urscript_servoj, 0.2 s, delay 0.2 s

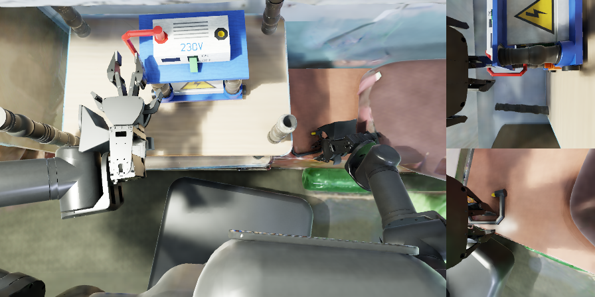R joints -8 -23 19 -47 -124 24 -53, 335 -283 -304, -2 27 -96, -97 -25 -5, 32. L joints -90 72 -144 -135 -135 33 -83, 420 257 197, 100 9 2, -9 100 3, 31. Camera 168 55 730, 16 1 -99, 5 -100 0
servoj([-0.1461, -0.3951, 0.3388, -0.8227, -2.1643, 0.4133, -0.9267]) # right
rq_move(176) # right
servoj([-1.5714, 1.2585, -2.5110, -2.3605, -2.3540, 0.5740, -1.4485]) # left
rq_move(180) # left

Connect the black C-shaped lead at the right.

servoj([-0.1479, -0.3942, 0.3388, -0.8194, -2.1637, 0.4133, -0.9266]) # right
rq_move(255) # right
servoj([-1.5793, 1.2837, -2.5182, -2.3982, -2.3741, 0.5521, -1.4613]) # left
rq_move(178) # left
